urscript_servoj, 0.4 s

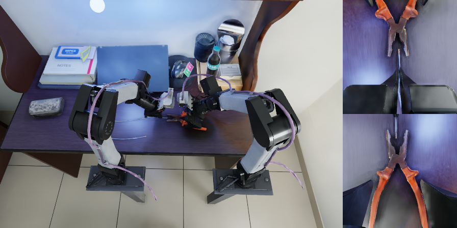R joints 24 98 47 -14 -42 -55, 266 -30 25, 1 73 -68, 100 -2 0, 86. L joints -15 99 53 -34 42 74, 269 89 30, -5 -68 -73, -100 5 2, 1. Camera -162 29 858, 47 1 -88, 3 -100 0
servoj([0.4240, 1.7184, 0.8249, -0.2463, -0.7285, -0.9624]) # right
rq_move(2) # right
servoj([-0.2570, 1.7214, 0.9170, -0.5986, 0.7313, 1.2913]) # left
rq_move(252) # left

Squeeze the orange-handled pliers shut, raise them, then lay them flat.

servoj([0.4300, 1.7214, 0.8262, -0.2378, -0.7273, -0.9541]) # right
rq_move(56) # right
rq_move(255) # left
